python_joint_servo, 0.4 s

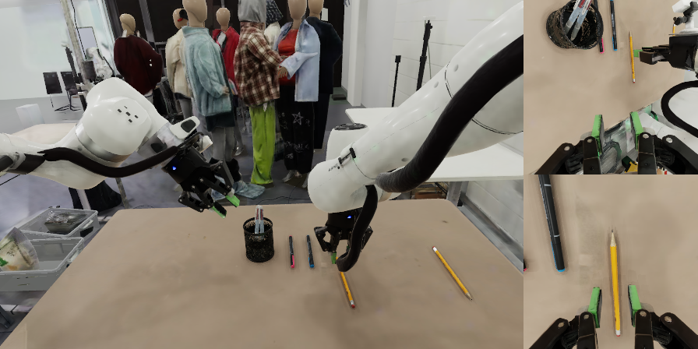R joints 80 1 -58 -135 1 137 19, 467 -219 47, 0 1 -100, 6 -100 -1, 29. L joints -24 -12 -5 -130 -45 129 -4, 431 43 228, 0 -62 -79, 0 -79 62, 31. Camera -148 -82 579, 90 7 -43, 5 -100 -7
right.servo_j([1.402, 0.019, -1.016, -2.361, 0.022, 2.393, 0.334])
right.gripper.move(0.029)
left.servo_j([-0.425, -0.203, -0.091, -2.264, -0.783, 2.257, -0.062])
left.gripper.move(0.031)

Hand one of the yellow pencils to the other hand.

right.servo_j([1.402, 0.043, -1.015, -2.372, 0.052, 2.416, 0.314])
right.gripper.move(0.028)
left.gripper.move(0.030)
